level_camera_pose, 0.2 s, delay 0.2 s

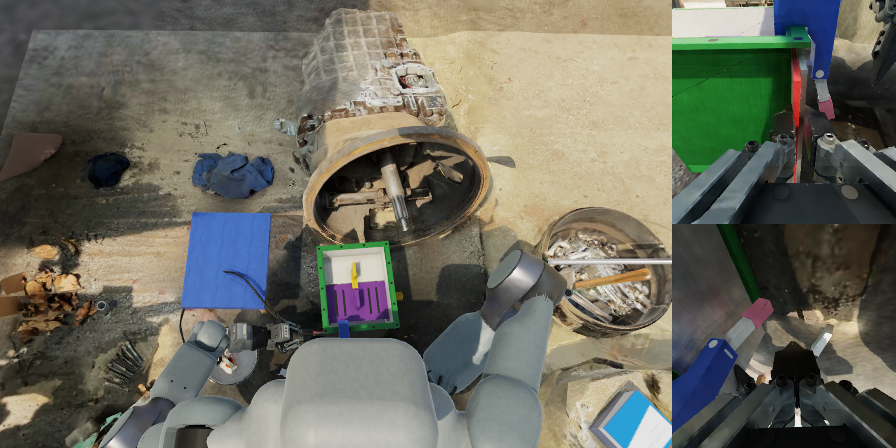R 16 1458 179, -54 79 29, -10 28 -96, 0. L -54 1453 265, 95 28 9, 9 0 -100, 8. Camera 1583, -1 93 38, 100 1 0
R504864295446579529490528404000 L486863316595528509509500400008

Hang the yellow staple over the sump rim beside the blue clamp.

R507864295448581528490527404041 L486863316595528509510500400024
